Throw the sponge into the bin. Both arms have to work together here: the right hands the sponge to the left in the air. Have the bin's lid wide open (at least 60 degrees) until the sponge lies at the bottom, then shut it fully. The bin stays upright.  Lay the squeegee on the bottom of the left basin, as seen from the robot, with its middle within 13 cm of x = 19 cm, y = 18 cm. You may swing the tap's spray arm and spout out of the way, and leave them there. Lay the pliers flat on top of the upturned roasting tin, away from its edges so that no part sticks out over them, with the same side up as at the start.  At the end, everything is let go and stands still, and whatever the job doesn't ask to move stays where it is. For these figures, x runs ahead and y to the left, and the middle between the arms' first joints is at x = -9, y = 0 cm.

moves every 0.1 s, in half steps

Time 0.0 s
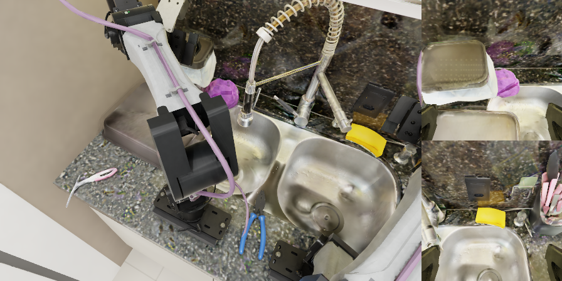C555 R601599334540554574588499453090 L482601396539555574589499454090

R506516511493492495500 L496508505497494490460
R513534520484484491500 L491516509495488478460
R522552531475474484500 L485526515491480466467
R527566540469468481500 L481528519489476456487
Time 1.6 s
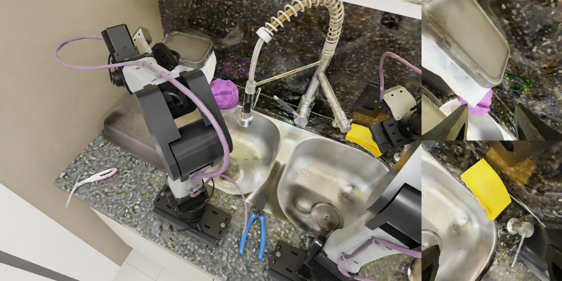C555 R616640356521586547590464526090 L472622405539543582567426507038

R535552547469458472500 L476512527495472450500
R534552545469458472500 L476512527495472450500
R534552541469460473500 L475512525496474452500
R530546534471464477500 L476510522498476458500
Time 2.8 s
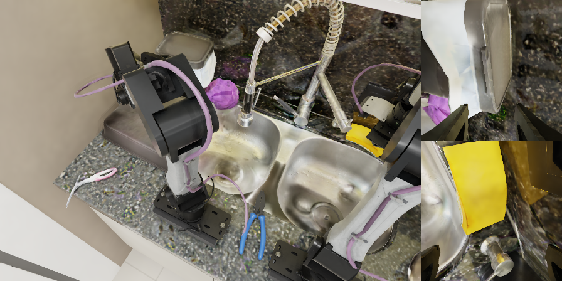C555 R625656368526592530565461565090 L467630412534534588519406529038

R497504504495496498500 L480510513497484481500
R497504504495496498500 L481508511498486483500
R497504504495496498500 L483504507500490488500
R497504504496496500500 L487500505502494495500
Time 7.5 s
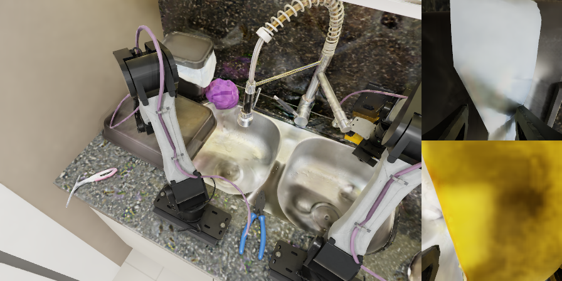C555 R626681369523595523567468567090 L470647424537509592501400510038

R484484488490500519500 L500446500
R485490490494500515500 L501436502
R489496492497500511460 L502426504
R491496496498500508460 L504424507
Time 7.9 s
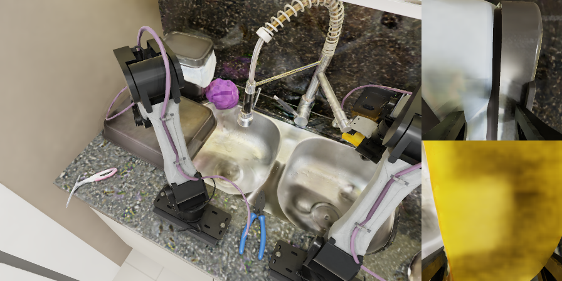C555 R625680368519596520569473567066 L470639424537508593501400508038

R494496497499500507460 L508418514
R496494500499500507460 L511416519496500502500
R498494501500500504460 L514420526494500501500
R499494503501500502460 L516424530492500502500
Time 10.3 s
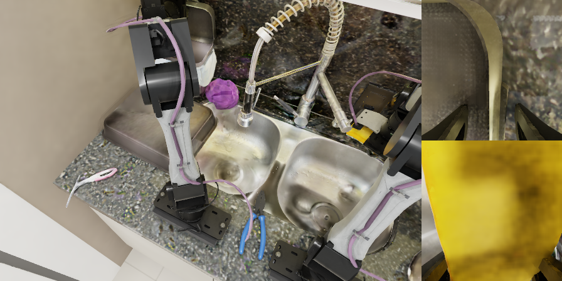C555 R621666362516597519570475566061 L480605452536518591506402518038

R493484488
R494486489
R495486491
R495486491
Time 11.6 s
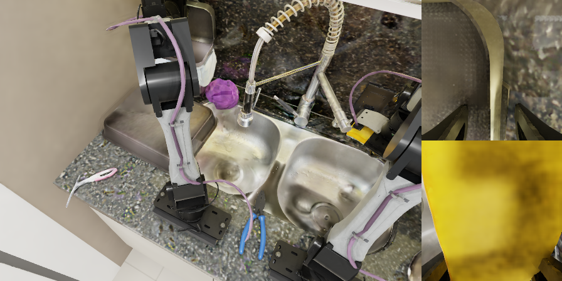C555 R620664360516597520570475567060 L481605452536520591506402519043

R488506457506504519490 L485500460496500500522
R479506436511508528490 L478500435492500502511
R474500432516508533490 L473496412491502505500
R460496435518506533490 L478490398493508508500
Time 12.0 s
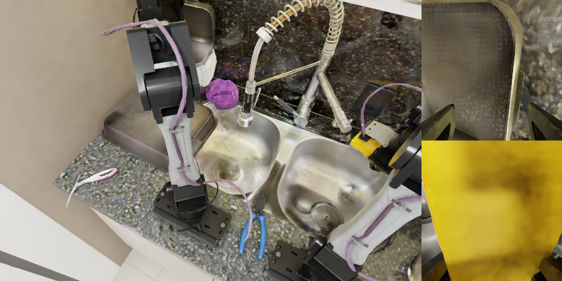C555 R619666348505597523577482561060 L478607445535525590508403524060

R449496439521506534490 L492492397495514512500
R436494446521504534490 L517506397493524517500
R429492450521506534490 L531520399493530520500
R424490457521506534490 L536526398493534520500
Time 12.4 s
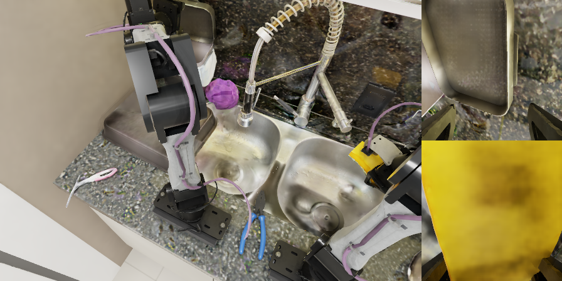C555 R610666337491595531582489556060 L479606432541530586519405524060

R420488462518506533490 L536528396495534521500
R414488467516508534490 L535528394495534521500
R411488471516508533490 L535528394497534520500
R407486476514510534490 L535528394499534519500
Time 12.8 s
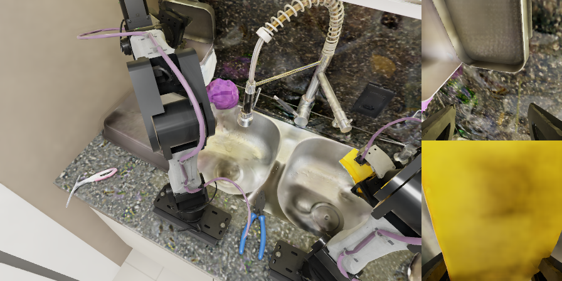C555 R598664330480590539585497552060 L483609419550536579533408521060

R407486480511512533490 L535530394499534519500
R405484488509512534490 L535534394499534519500
R404484491506514536490 L535532394501534518500
R401484497502514538490 L537534393500532516500
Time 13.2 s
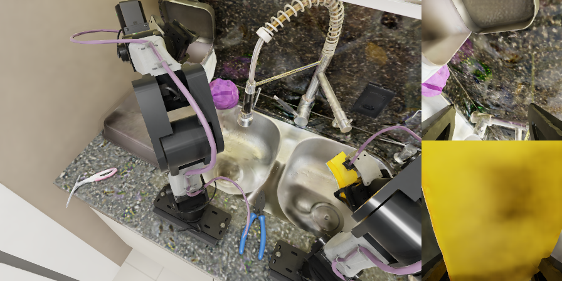C555 R585663327471585544588505548060 L487612406556542571546413515060

R398482501500514537490 L539534392501532515500
R395480505498514538490 L541532391501532515500
R399478507495516537490 L540532394501532515500
R400476514492516539490 L542530393500532513500
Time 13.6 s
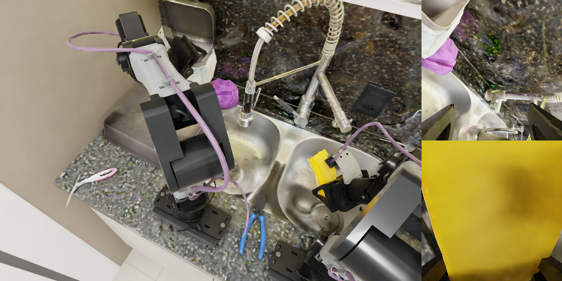C555 R570660327462581545588515546060 L492615393561547564557418505060

R404476516488516541490 L544532394500532513500
R406474520485518540490 L546532393500534512500
R409472520485518540490 L549530393500534512500
R411468526484518538490 L549528393497534511500
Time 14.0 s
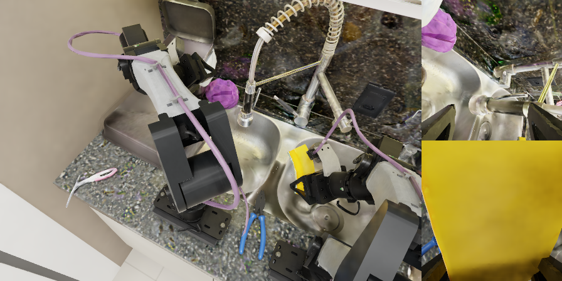C555 R555656329452577542585531542060 L497618381565553554566425494060

R416466530483518536490 L551528393497534511500
R418464533485518535490 L552528394495534512500
R419460535486518533490 L552530394492534511500
R421456539488520532490 L552532394491536512500
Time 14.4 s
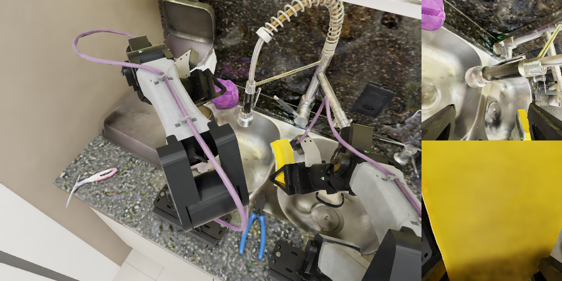C555 R541652331443573538581546536060 L503620368568558545570431481060

R423456538488518532490 L553532396491534512500
R447464536491516525490 L539526417490526508500
R453464535495516523490 L535524426489522506500
R456464536497514520490 L530524434489518504500
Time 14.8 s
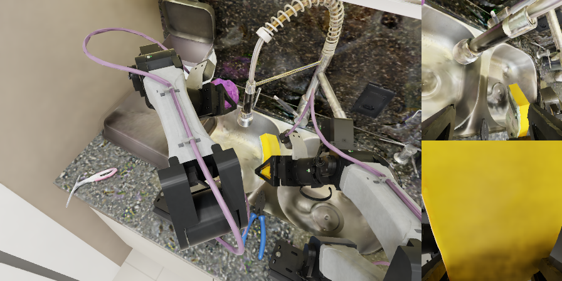C555 R532649333437569536578557528060 L508622359570563535572437470060

R452464533499510519490 L531524435489518504500
R461466533500510516490 L526522440490514503500
R468468533503510514490 L521520447489512501500
R472470531504508511490 L518520454488508500500
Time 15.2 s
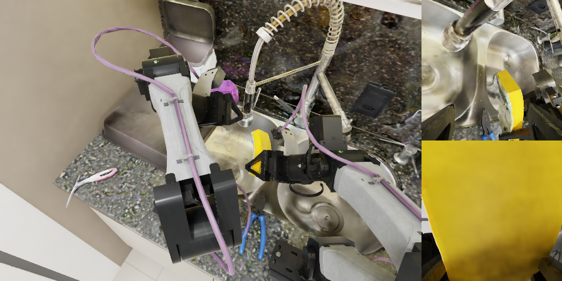C555 R526647334433566535574563523060 L511623353570566529572440464060

R475472530505506509490 L518520458488506500500
R477472529505506509490 L517518461490506499500
R480474529507504508490 L516518462489504497500
R478474530507504508490 L514518463487504498500
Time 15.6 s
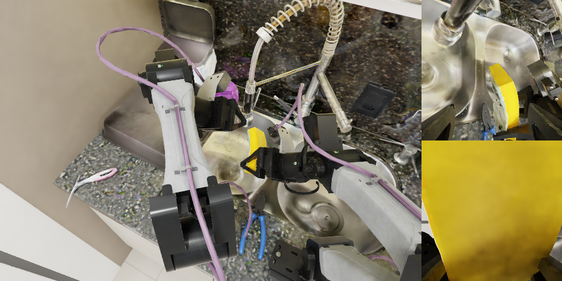C555 R523646335432564535572566521059 L513624350569567527571442459060

R481474528507504505490 L515518465487502498500
R486478528507504505490 L512516468486500496500
R490480528508504502490 L507514476486498496500
R495480528510504501490 L505514479486496496500
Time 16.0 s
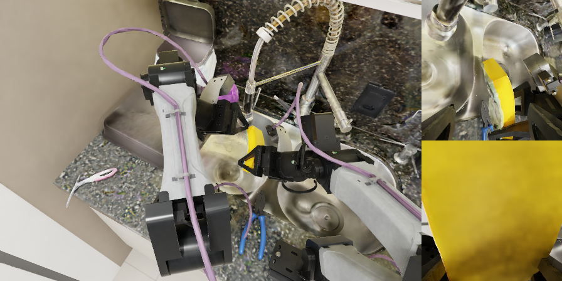C555 R522645335431563535571568520059 L514624349569568525571443458060

R494482526509502500490 L505514479485496494500
R496482525509502500490 L505514479485496494500
R496484523509502500490 L506510481490496494500
R498488517507502501490 L505504488494498497500
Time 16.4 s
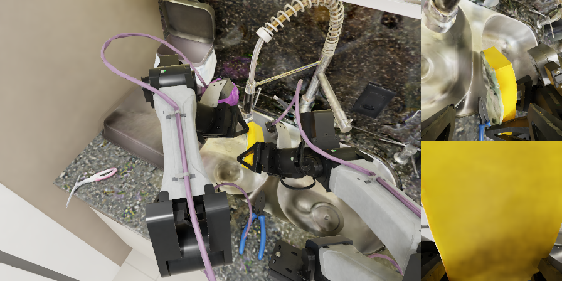C555 R522644337431562537571567521059 L514626347570568523571441461060

R499494510 L505500493
R499498503 L504498498
hold
hold
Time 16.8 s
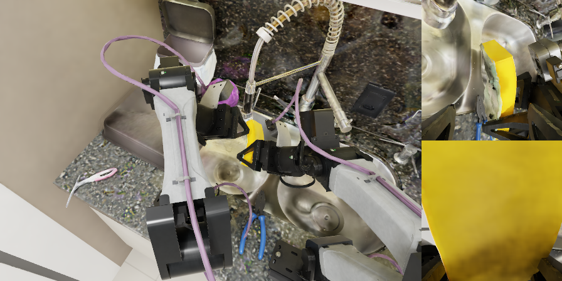C555 R521643338431561538571567521059 L514626346570568522571440463060

hold
L522508499501502497487
L541518496501502497487
L549530505502498499493
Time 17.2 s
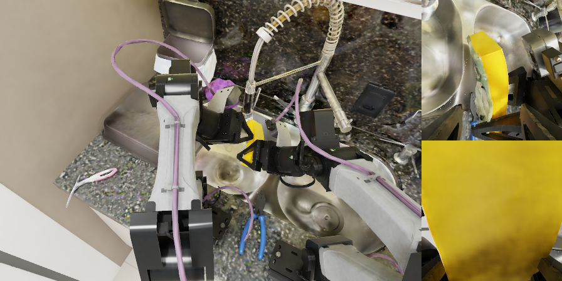C555 R521643338431561538571567521059 L519628343572567518567438459047

L544534526503490501500
L532532537501484502500
R497494504 L529534532496484502500
R495490507506498503490 L514522522496486502460
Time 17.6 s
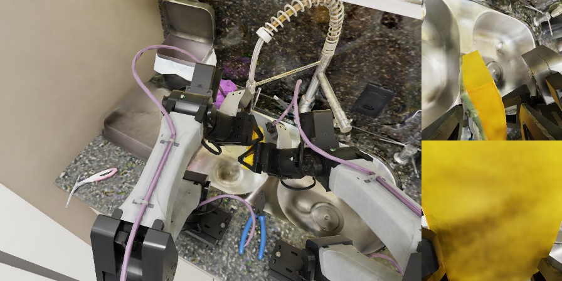C555 R522645337432564537573566519059 L525633346571567521569440459037

R494488510506496503490 L505514513496490502460
R495490507506496503490 L499506507498494501473
R494488506506496503490 L504500503498498496482
R493488504506496503490 L504500500498498496482
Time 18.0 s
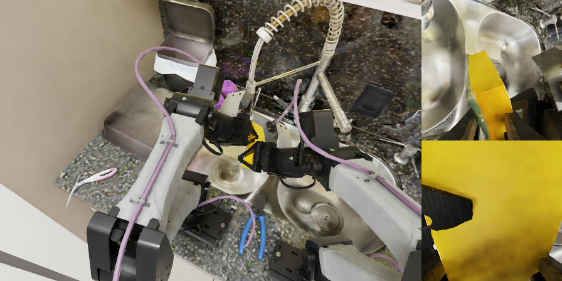C555 R522645338433564538573566518059 L525634348569568523571441461018

R493488504505496504490 L504500500498498496482
R493488504505496504532 L504500500
R494490501505496504532 L504500500
R494490501504496503527 L504500500
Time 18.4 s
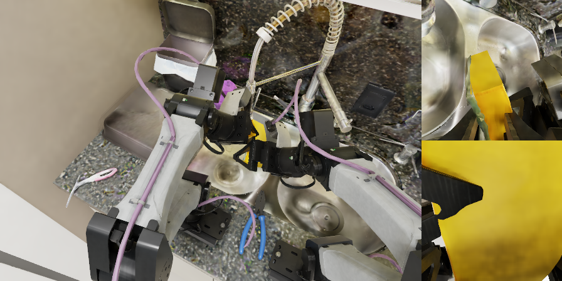C555 R521644338431562537571567521088 L525634349570567525571440463017

R499494503 L502504492
R502498504 L500506488496504502490
R502498504 L499506489496506502490
R502498504 L499508489496506502490
R514488497 L499508489496504502490
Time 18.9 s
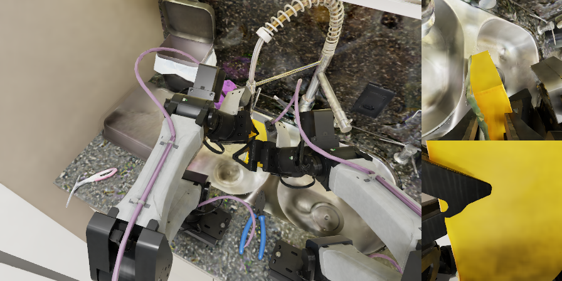C555 R521643338430561537571567522089 L526633349570567525571439463017

R525478491 L499506489496504502490
R541464482 L499508489
R550460475 L498508492
R549466469 L479496491
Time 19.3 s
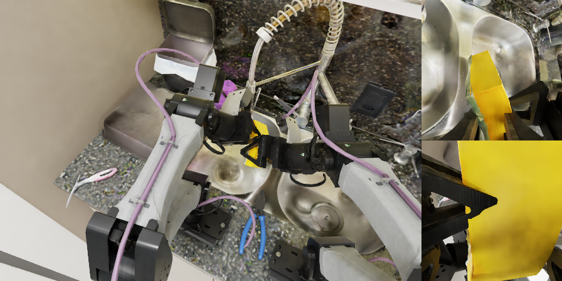C555 R527637337431560541571566524089 L526633348572565523568438462017

R541476462493498499500 L460482490499500507490
R525494462488496500500 L443468504496492505490
R514512463486498499500 L436452517496488502490
R506536456476498497500 L435448540499484498490
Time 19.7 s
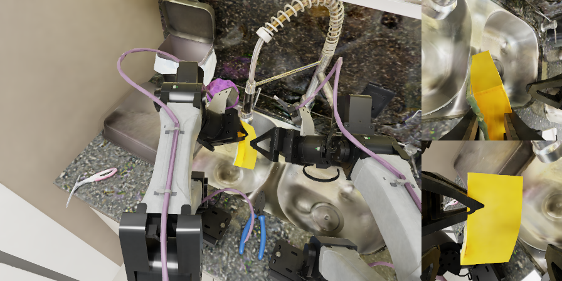C555 R530629338429555544570565531089 L517631348569569522572436475017

R506544456473502497500 L437452548500482496490
R507554471481508490460 L439460556500478496490
R510562485491512484460 L441462564502476495490
R511572503504518477460 L443466575504474498490
